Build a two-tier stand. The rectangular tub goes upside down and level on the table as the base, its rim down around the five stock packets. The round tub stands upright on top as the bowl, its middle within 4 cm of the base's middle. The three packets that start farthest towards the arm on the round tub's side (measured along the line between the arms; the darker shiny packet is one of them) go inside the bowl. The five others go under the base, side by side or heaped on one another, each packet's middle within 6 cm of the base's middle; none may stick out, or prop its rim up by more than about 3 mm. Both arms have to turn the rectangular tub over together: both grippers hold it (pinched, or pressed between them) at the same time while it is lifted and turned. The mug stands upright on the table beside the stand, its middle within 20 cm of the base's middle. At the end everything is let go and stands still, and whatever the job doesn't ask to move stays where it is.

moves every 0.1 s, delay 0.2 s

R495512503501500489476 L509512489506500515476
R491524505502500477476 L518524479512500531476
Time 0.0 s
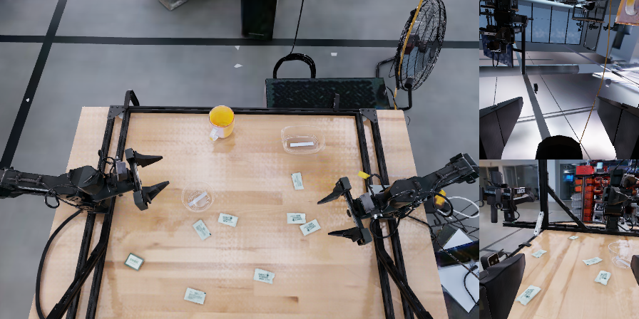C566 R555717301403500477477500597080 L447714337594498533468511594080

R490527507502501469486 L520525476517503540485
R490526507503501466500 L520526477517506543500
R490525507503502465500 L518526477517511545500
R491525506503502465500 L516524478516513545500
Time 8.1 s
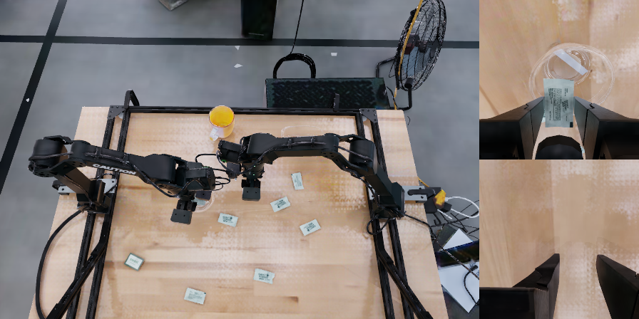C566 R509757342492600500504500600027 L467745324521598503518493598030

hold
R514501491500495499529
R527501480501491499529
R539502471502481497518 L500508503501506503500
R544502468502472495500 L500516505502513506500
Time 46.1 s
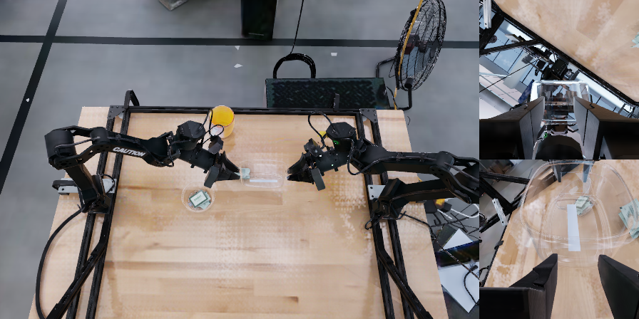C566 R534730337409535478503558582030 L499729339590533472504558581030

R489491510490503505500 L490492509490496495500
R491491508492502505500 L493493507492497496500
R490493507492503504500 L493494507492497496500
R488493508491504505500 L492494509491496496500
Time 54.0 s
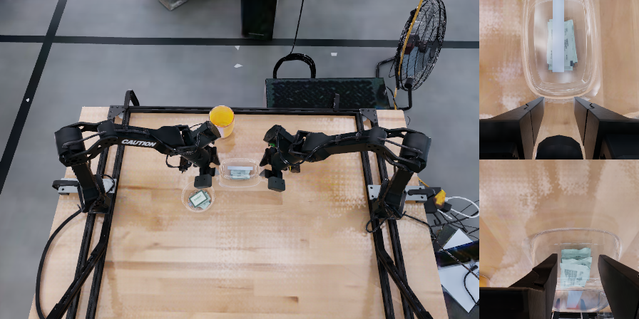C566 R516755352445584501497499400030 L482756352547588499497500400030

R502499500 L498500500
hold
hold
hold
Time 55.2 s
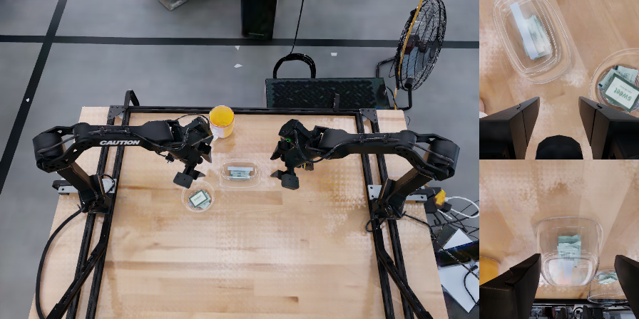C566 R525744350444583501497499400055 L472745347539592498453518413042

R512479495 L474501472516544512500
R506489497 L473502471513543511500
R502496499 L472504469511541511500
L477508475506526507500
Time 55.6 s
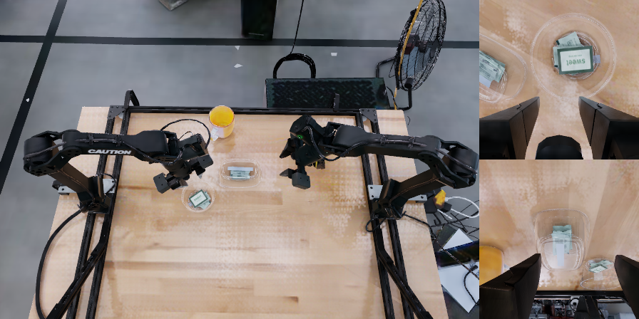C566 R531735348444583501498499400055 L462744337524597499410522462042

L483512481503512504500
L492508492
L497503497
hold
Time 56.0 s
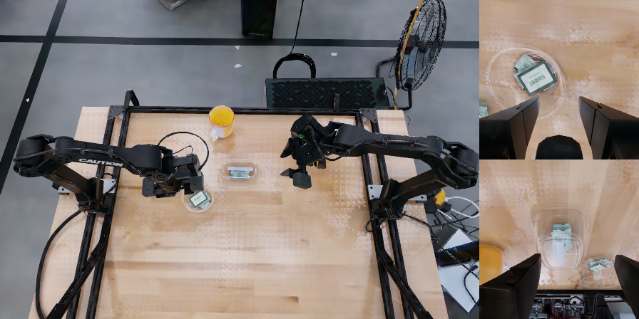C566 R531735348444583501498499400055 L454746328516599500401516494042

hold
hold
L501509501
L503518501
L503520500
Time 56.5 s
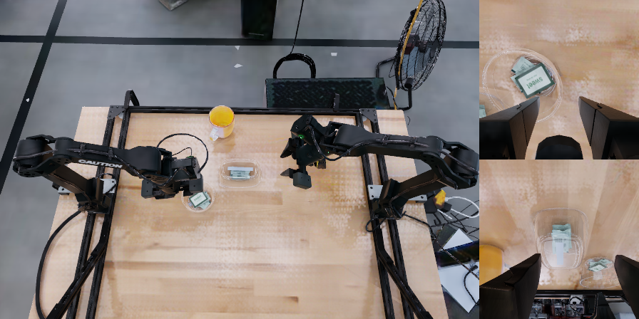C566 R531735348444583501498499400055 L453747328516599500401516494042

L503517500
L501510500
L500503500
hold
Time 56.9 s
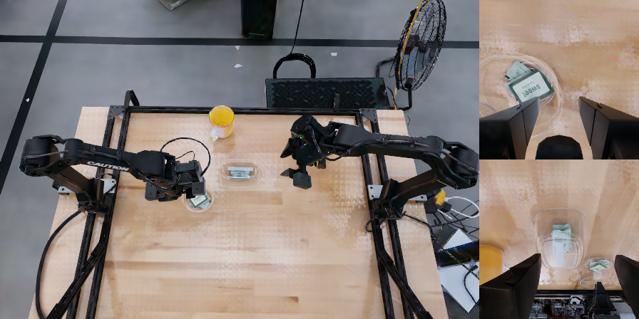C566 R531735348444583501498499400055 L454754328516599500401516494042

hold
L500501500500500500460
L500500500500500500460
L499500500500500500471
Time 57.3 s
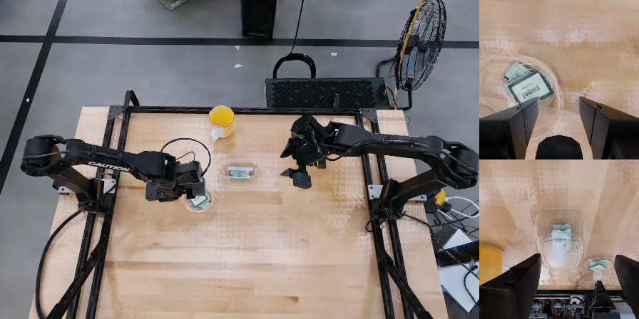C566 R531735348444583501498499400055 L454754328516599500401516494036

L500500500500500500491
L501482501500501500494
L502464502500500500494
L515457512500500500494
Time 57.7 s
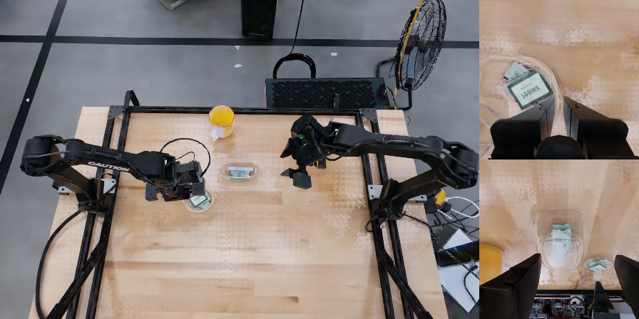C566 R531735348444583501498499400055 L455753328516599500401516494007

L527460521
L539473530
L544486532
L546495533
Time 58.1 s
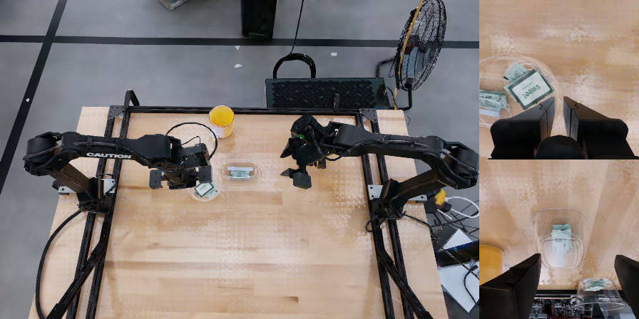C566 R531735348444583501498499400055 L464737335515599500401515494007

L545498532
L539502528
L533505524
L521511515
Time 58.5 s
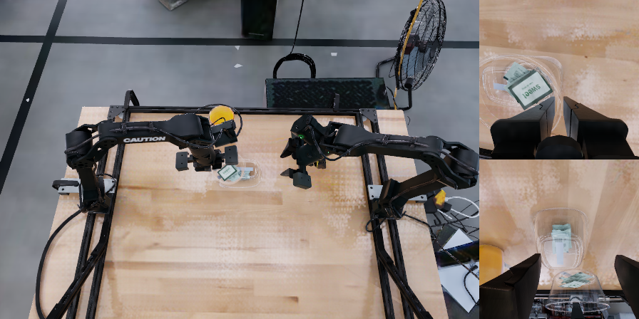C566 R531735348444583501498499400055 L480736347515599500401515494007

L512514509
L504511503
L501503501
hold
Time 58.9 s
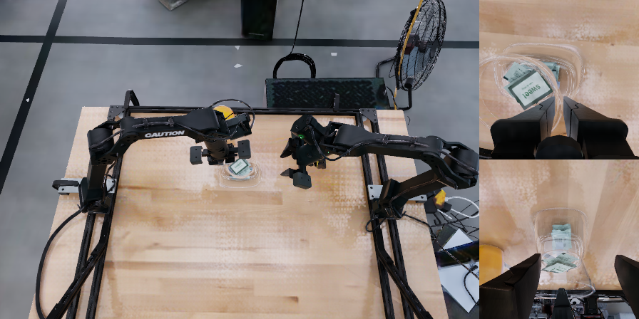C566 R531735348444583501498499400055 L488741352515599499401515494007

hold
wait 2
L493488498501500499540
L484475496501500499540
L466475491500500500540
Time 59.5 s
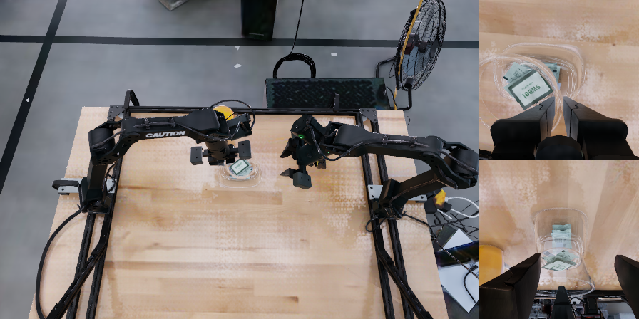C566 R531735348444583501498499400055 L488741352516599499401515494011

L452482487500500501522
L451489486500500501508
L455492487
L463495489
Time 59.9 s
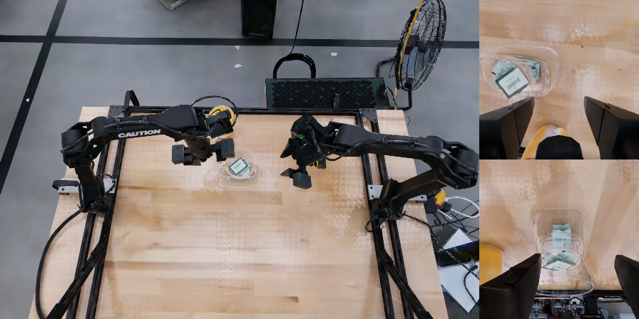C566 R531735348444583501498499400055 L471731348516599500401516494056

L469496490
L484498494
L494500498
hold
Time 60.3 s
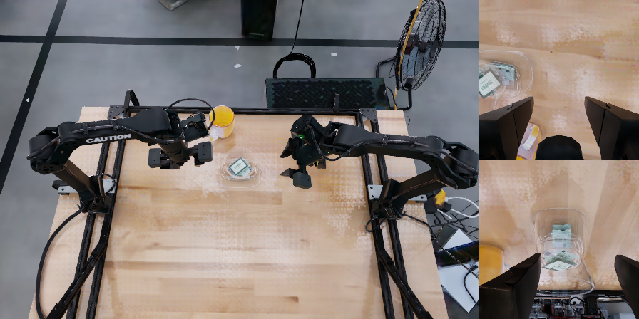C566 R531735348444583501498499400055 L460729345516599500401516494056

hold
hold
hold
hold
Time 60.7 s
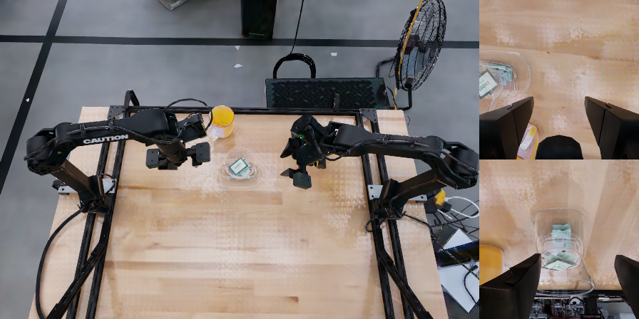C566 R531735348444583501498499400055 L459729344516599500401516494056

hold
hold
hold
hold
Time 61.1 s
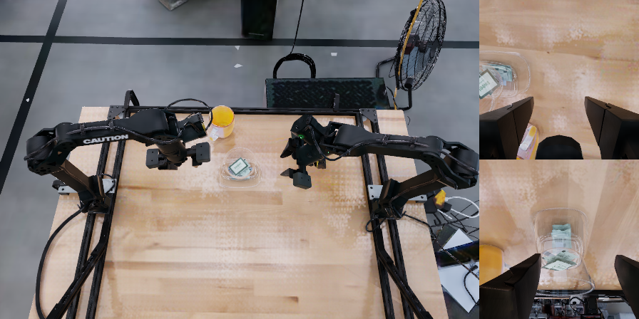C566 R531735348444583501498499400055 L459729344516599500401515494056

hold
hold
hold
hold
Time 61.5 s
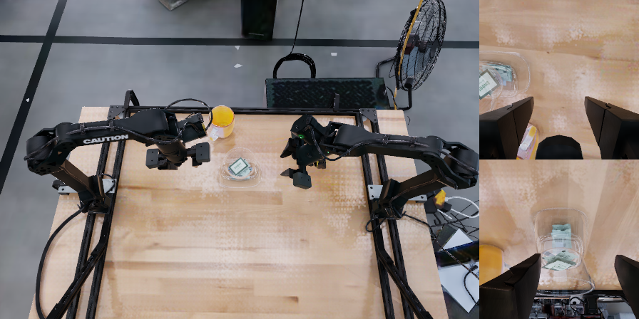C566 R531735348444583501498499400055 L459729344515599500401515494056

done
